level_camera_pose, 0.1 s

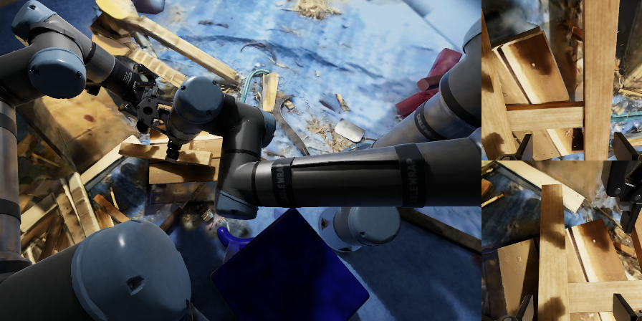R -203 576 289, -42 89 19, 20 -12 97, 77. L -259 561 400, 42 90 4, 21 -14 97, 77. Camera 783, -2 93 37, 100 2 0
R449644322458589519520488597077 L435640350542590504521486597077

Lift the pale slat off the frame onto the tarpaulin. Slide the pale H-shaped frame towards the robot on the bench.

R439655321458589518516488598078 L440654362547588503517487598077
